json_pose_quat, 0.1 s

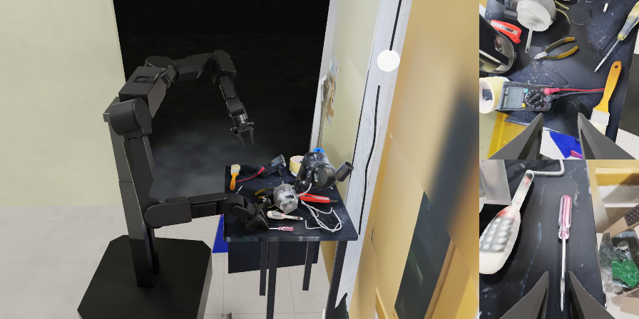R 511 -219 16, 70 9 -71, 14 -99 0, 21. L 402 137 180, 38 -39 -84, -91 -34 -25, 36. Camera 551 -1548 1251, -9 82 -56, 99 11 0
{"right": {"position": [0.511, -0.219, 0.016], "rotation": [0.024, -0.921, -0.064, -0.382], "gripper": 0.021}, "left": {"position": [0.402, 0.137, 0.180], "rotation": [0.045, 0.769, -0.573, 0.279], "gripper": 0.036}}

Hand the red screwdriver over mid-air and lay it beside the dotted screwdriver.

{"right": {"position": [0.493, -0.219, 0.047], "rotation": [0.025, -0.922, -0.065, -0.382], "gripper": 0.022}, "left": {"rotation": [0.045, 0.770, -0.573, 0.278], "gripper": 0.038}}
